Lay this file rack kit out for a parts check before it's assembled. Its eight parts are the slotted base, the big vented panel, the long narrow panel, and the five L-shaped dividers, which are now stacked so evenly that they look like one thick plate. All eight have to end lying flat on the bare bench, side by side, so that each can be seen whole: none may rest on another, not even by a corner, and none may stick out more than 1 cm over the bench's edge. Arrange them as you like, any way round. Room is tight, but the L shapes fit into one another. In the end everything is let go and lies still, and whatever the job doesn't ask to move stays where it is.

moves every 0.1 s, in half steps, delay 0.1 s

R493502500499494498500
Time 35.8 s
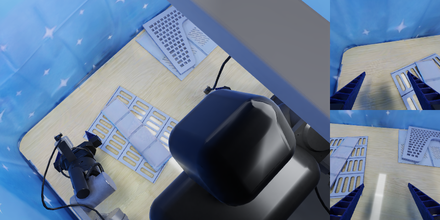C575 R530765331437562548559497581104e623697264 L418764294456559567583498556103e491728199

R488504501497488495500
R462514505491458484500
R438522509488432476500
R418524523497410468500
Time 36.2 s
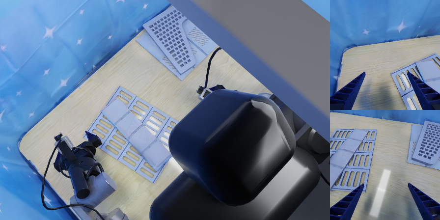C575 R525768329434570529540500592104e624699282 L418764294456559567583498556103e491728199

R409532520498398460500
R404534524507394458500
R401536526513390456500e287502662
R402536527521392461500e272502604
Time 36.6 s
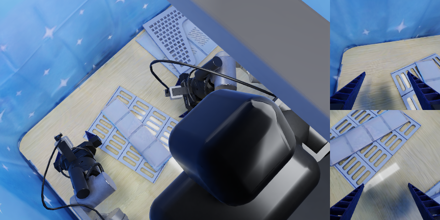C575 R506777331457588482460499592104e598701332 L418764294456559567583498556103e491728199

R400532524526396467500e276492557
R431530517519430479500
R460530513514458485500
R486526508509480491500
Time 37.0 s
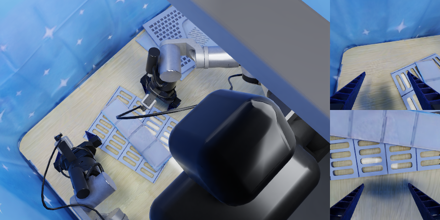C575 R491782334482596478419498558104e566701343 L418764294456559567583498556103e491728199

R494514502503494498500
R502508503e496490508
Re499488508
R501500504
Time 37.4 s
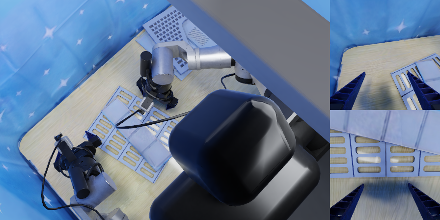C575 R489785335486597479415499553104e560700342 L418764294456559567583498556103e491728199

hold
hold
R501504502
R503508500
R502510499
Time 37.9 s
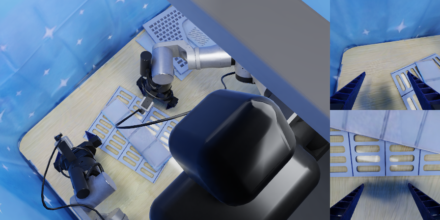C575 R489786335486597480415499553104e560699343 L418764294456559567583498556103e491728199

R503512498
R502510499e497488510
R502510499e495484511
R501506504
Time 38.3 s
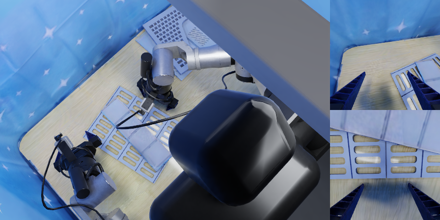C575 R490788335486597479415499553104e560699343 L418764294456559567583498556103e491728199

R503506500
R500506500
R500508500
R502508499e496488508
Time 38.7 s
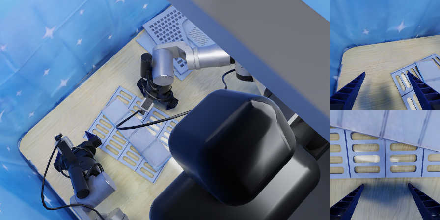C575 R490789335486597480415499553104e559698344 L418764294456559567583498556103e491728199

R502508499e497486510
R500500500
hold
R502498499
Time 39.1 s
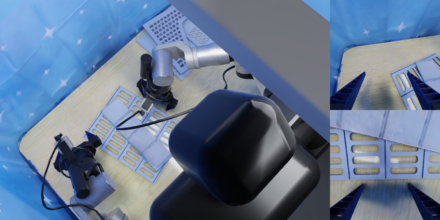C575 R489789334486597479415499553104e558696345 L418764294456559567583498556103e491728199

hold
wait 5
R499500498
R498502497
R488500479498502501500
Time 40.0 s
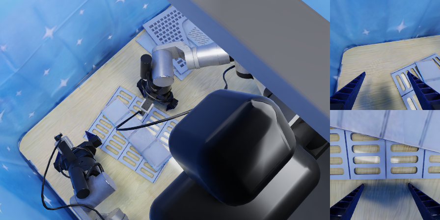C575 R489789334486597480415499553104e558696344 L418764294456559567583498556103e491728199

R477500465
R469500449
R466500441e465502488
R465500437498502501500e462504485
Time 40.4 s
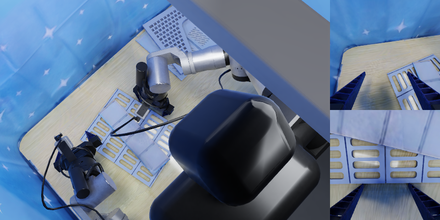C575 R485789327486597480416499555104e554698343 L418764294456559567583498556103e491728199

R466500438
R466498438
R465498439500502500500
R469500449
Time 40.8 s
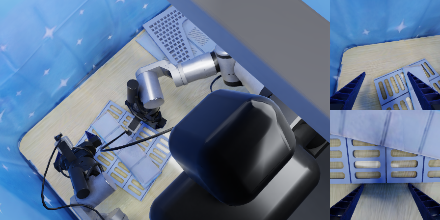C575 R478789315485597479417499556104e547699339 L418764294456559567583498556103e491728199

R472500454
R483500473
R490500485
R498502497
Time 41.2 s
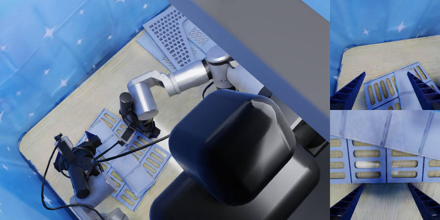C575 R473789307485597480417499556104e542700335 L418764294456559567583498556103e491728199

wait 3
R501500502
R505498507
R506482508
R505466507
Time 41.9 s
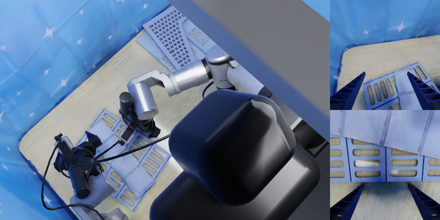C575 R474788308485597480417499556104e542700335 L418764294456559567583498556103e491728199

R501454509498506501500
R504450512500510500500
R520468539503530498500
R534486562505550497500
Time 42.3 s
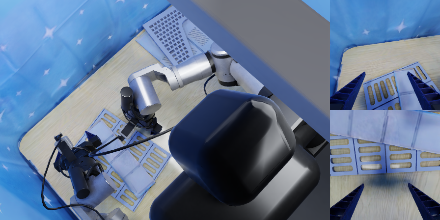C575 R476779312484597482425499566104e547697340 L418764294456559567583498556103e491728199

R558498589505572494500
R567498599504584492500
R573500607503588490500e570508512
R572500609502588489500e561508506
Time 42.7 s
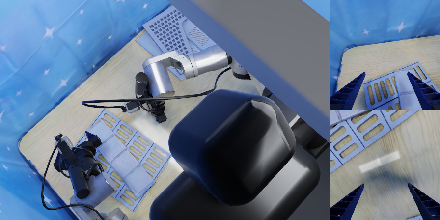C575 R489779333484599496475499597104e559696345 L418764294456559567583498556103e491728199

R572500609499590488500
R572500613499592488500
R574502612498590490500
R574502612496590491500
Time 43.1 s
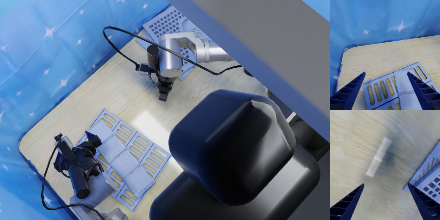C575 R502779353491600503534500594104e567696346 L418764294456559567583498556103e491728199

R572500609493588490500
R568500604491584491500
R551504579494562495500
R534508555498542497500e490504497
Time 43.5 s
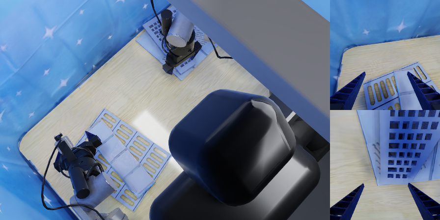C575 R518780376500600501584499554104e570694348 L418764294456559567583498556103e491728199

R513510525499522498500e491508494
R503512505498508501500
R500506500
hold
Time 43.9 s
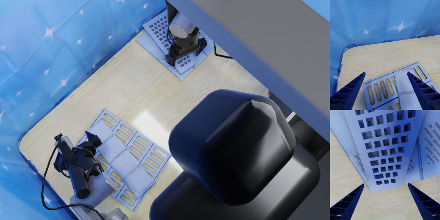C575 R519782379501600501589499546104e568694347 L418764294456559567583498556103e491728199

hold
hold
R498502501
R498506504
R497512502
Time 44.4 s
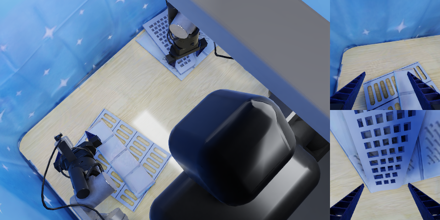C575 R520782379500600500589499546104e568695347 L418764294456559567583498556103e491728199

R497516502
R498514501
R501508502
hold
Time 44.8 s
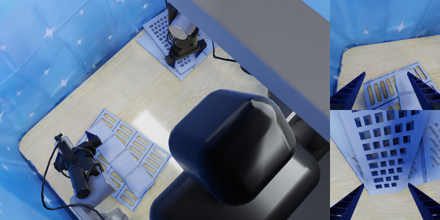C575 R519785379500600500589500546104e567695347 L418764294456559567583498556103e491728199

hold
hold
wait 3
R500500500500500500469
R500500500500500500469
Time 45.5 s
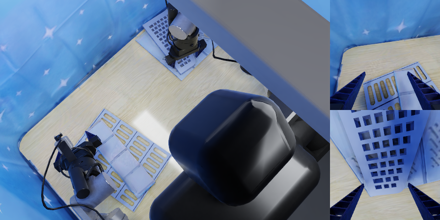C575 R519785379500600500589500546098e567695347 L418764294456559567583498556103e491728199

R500500500500500500481
R500500500500500500482
R500500500500500500482
R500494500
R500490500
R498474501
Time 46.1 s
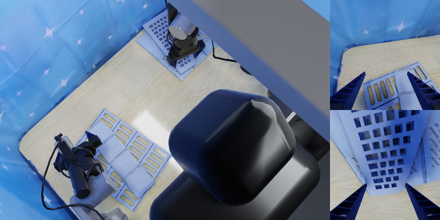C575 R519784379500600500589499546091e567695347 L418764294456559567583498556103e491728199

R498462501
R497466502
R498478501
R498490501
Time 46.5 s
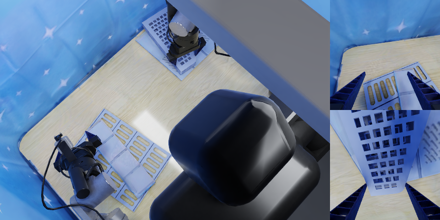C575 R519779379501600500589499546091e569693348 L418764294456559567583498556103e491728199

R500496503
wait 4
R500498493500504500490
R500498486500508500490
R499500457500528500490
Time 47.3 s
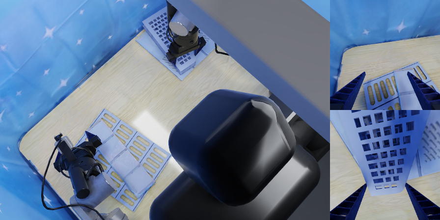C575 R519778378500600500590500544091e570694348 L418764294456559567583498556103e491728199

R499500432500546500490
R496502417500554500490
R492502420500562500490
R490502431498566501490
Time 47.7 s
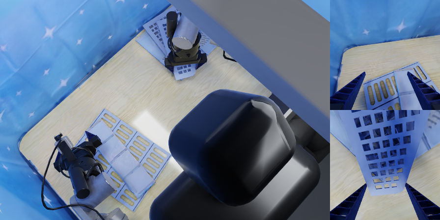C575 R518778365501600501600499508091e576698345 L418764294456559567583498556103e491728199

R492500444498566501490
R499500467500568500490
R501500480500568500490
R509500499500568500490
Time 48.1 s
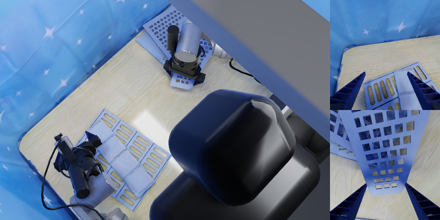C575 R517778356501600500590499457091e580703341 L418764294456559567583498556103e491728199

R513502508498568501490
R526502523498568501490e529498496
R533502533500568500490e532492500
R547500550502568499490
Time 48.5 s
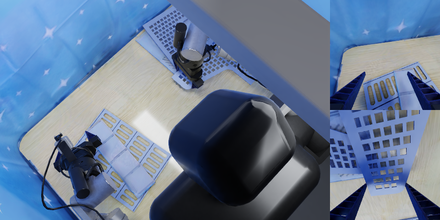C575 R520778359500600499557499418091e584704338 L418764294456559567583498556103e491728199

R554502555500570500490
R572502567499572498490
R578502570500570500490
R592502575500570500490
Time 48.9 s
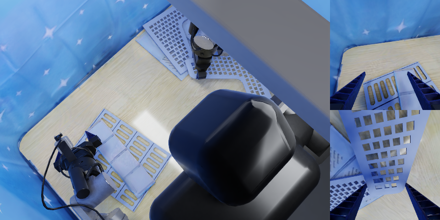C575 R532778372500600499508499400091e591703337 L418764294456559567583498556103e491728199

R599502575499572498490
R612502575499572498490
R617502576500570500490
R619504568499566498490
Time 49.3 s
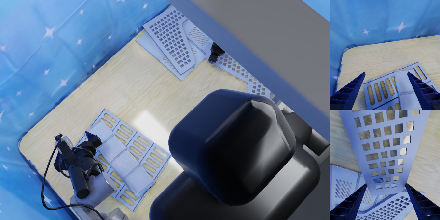C575 R556778390499600499451499413091e598701336 L418764294456559567583498556103e491728199

R612506558499560498490
R578518538500542500490
R548530520500524500490
R521540505499510498490
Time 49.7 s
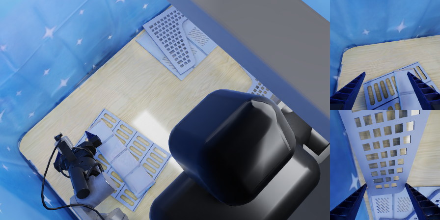C575 R573781398499600499427499432091e600699336 L418764294456559567583498556103e491728199

R506542501
R498534497
R502526496
R502514499
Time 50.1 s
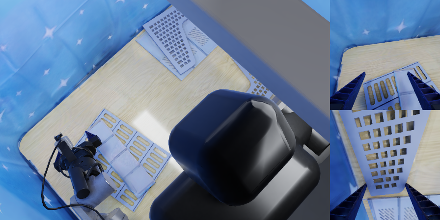C575 R573788399500600499426499433091e598701336 L418764294456559567583498556103e491728199

R500508497
hold
hold
hold
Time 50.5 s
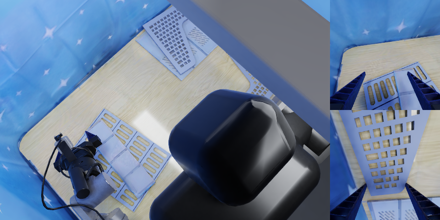C575 R574789399500600499426499433091e597701336 L418764294456559567583498556103e491728199

hold
R499502498500500500514
R499502498500500500513
R502500499500500500510
hold
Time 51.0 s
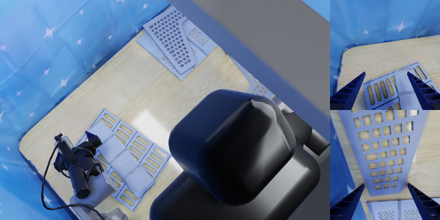C575 R573789398500600499426499433103e598701336 L418764294456559567583498556103e491728199

R503480500
R501462502
R494456502501492502500
R489460498501484502500
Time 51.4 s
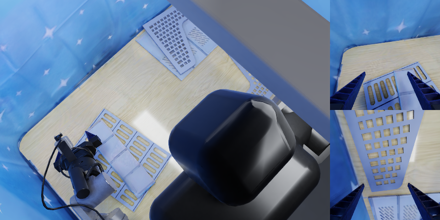C575 R573784398500600499427499432103e599700336 L418764294456559567583498556103e491728199

R471476491500456500500
R455492485500428500500
R438498478500410500500
R431498478500400500500
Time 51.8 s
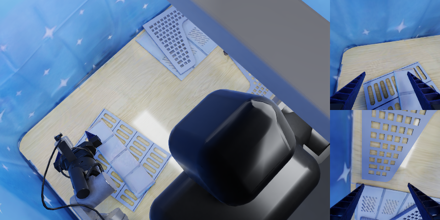C575 R565780395500600499468499405103e598698338 L418764294456559567583498556103e491728199

R427498476500396500500
R429498476500398500500
R429498476500396500500
R429498476500398500500
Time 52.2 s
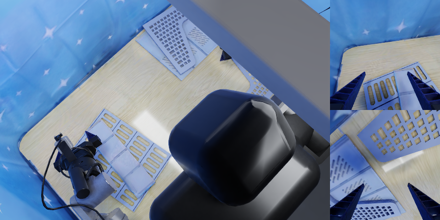C575 R551780391501600499537499407103e593697342 L418764294456559567583498556103e491728199

R428500475500398500500
R428500475500398500500
R427498473500398500500e441504510
R428498475500396500500e439504507
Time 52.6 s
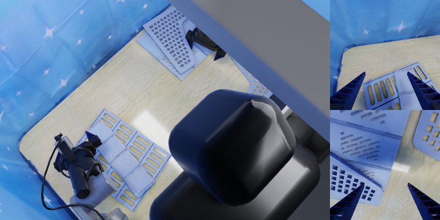C575 R536780385501600500592499461103e583696345 L418764294456559567583498556103e491728199

R429498476500400500500
R435500477499404498500
R450504481499430498500
R465508488500454500500
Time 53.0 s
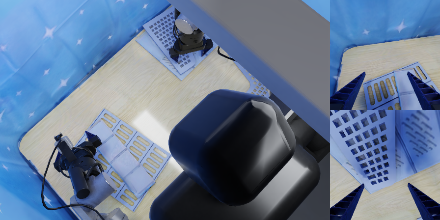C575 R521780380501600500593499537103e571696346 L418764294456559567583498556103e491728199

R485512496500476500500
R494512499500494500500
R501506502
hold
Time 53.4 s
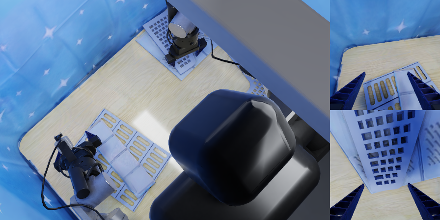C575 R519782379500600500589499546103e567696346 L418764294456559567583498556103e491728199

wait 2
R500502500
R500504500
R499512498
R500518500
R500514500
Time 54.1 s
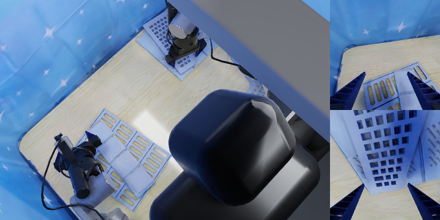C575 R519784379500600500589500546103e567697346 L418764294456559567583498556103e491728199

R500508500
hold
hold
hold
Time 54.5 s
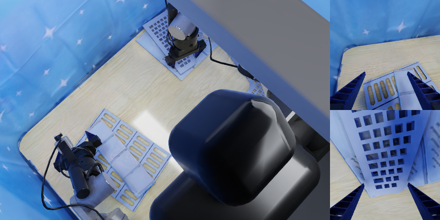C575 R519786379500600500589499546103e566697345 L418764294456559567583498556103e491728199

hold
R500500500502498499470
R500500500502498499470
R497500500500500500482
R500500500500500500482
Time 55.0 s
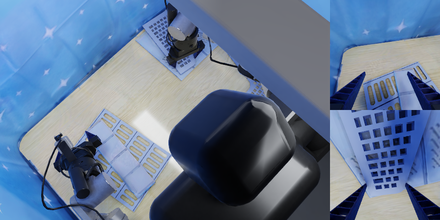C575 R519786379501600501589499547091e566697345 L418764294456559567583498556103e491728199

R500498500500500500482
R500494500
R501488502
R501474502
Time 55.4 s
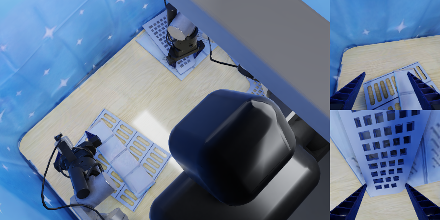C575 R519785379501600501588499547091e566697345 L418764294456559567583498556103e491728199

R500462503
R500470503
R498482501
R498490501
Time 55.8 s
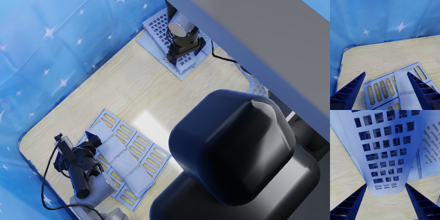C575 R519779379501600501588499547091e568695347 L418764294456559567583498556103e491728199

R500496503
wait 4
R505498494
R511498485
R538502449500494500490
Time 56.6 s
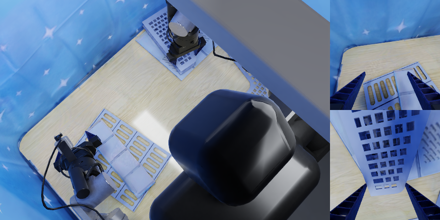C575 R520778378501600501589499546091e573696346 L418764294456559567583498556103e491728199

R558502420500490500490
R578504391499488498490
R584502380498486501490
R591502372498484501490
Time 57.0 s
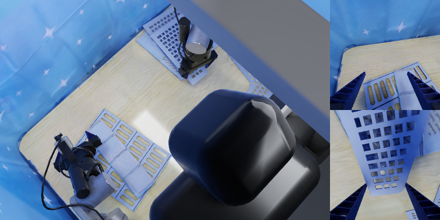C575 R535779358501600501585499552091e592696342 L418764294456559567583498556103e491728199

R589500373500486500490
R588500372498486501490
R588500372498484501490
R586502379497486500490
